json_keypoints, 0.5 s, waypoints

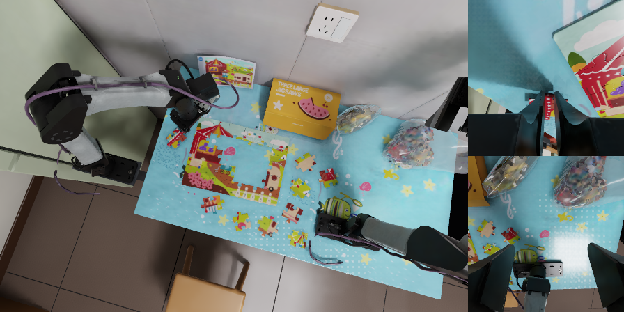R 272 -446 301, 45 -1 -89, -1 -100 0, 86. L 184 184 18, 1 -1 -100, -47 -88 0, 10. Camera -10 -35 832, 18 5 -98, 26 -97 0
{"right": {"points": [218.4, -445.6, 408.7, 272.4, -393.2, 301.2, 271.5, -499.4, 301.4]}, "left": {"points": [183.4, 185.0, 138.2, 177.1, 170.7, 18.3, 191.5, 197.5, 18.2]}}

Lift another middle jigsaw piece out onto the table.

{"right": {"points": [218.7, -445.6, 408.5, 272.7, -392.8, 301.0, 271.7, -499.7, 301.2]}, "left": {"points": [183.6, 185.0, 141.7, 174.0, 162.0, 22.0, 196.0, 203.3, 21.4]}}
